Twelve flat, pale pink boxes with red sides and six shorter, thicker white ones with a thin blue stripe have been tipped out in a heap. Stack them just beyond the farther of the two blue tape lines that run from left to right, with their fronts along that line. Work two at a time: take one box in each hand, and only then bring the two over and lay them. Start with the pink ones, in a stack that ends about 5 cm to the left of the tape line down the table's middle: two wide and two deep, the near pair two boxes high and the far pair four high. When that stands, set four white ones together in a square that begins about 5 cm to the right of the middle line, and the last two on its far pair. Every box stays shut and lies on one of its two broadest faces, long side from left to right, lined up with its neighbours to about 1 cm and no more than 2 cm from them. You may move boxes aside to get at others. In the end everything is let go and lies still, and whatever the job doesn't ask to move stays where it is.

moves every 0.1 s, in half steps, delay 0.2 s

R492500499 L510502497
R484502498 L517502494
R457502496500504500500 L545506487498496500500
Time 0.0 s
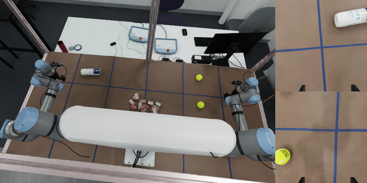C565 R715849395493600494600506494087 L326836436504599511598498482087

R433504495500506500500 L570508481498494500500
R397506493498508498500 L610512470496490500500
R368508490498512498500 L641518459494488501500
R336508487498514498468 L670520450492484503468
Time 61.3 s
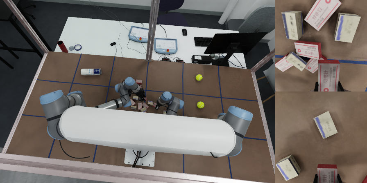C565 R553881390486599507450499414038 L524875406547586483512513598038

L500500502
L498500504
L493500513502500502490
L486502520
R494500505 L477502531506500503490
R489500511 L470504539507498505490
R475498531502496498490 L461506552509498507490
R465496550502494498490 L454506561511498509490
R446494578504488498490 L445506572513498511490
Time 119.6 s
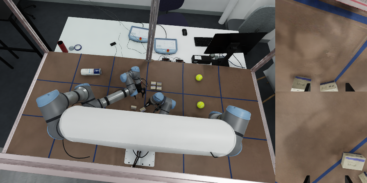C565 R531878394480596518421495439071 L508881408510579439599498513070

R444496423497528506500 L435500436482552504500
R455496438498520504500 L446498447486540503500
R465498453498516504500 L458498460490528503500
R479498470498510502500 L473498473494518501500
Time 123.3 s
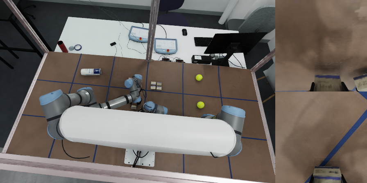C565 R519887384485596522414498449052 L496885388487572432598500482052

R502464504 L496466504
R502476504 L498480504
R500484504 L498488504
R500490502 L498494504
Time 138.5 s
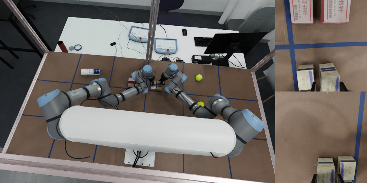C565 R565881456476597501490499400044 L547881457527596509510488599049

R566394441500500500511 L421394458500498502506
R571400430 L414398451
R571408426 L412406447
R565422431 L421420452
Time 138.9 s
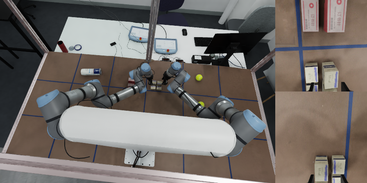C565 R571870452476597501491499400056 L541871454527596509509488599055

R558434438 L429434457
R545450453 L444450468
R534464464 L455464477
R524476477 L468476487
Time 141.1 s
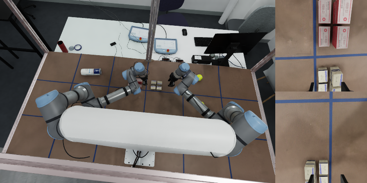C565 R582857440476597501490499400056 L528857445526596509509488599055

hold
hold
hold
hold
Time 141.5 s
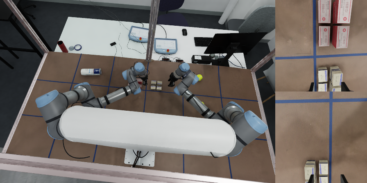C565 R582857440476597501490499400056 L528857445526596509509488599055

hold
hold
hold
hold
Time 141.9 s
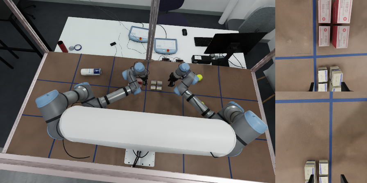C565 R582857440476597501490499400056 L528857445526596509509488599055

hold
hold
hold
hold
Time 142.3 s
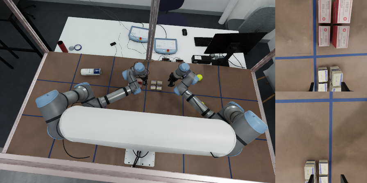C565 R582857440476597501490499400056 L528857445526596509509488599055

done
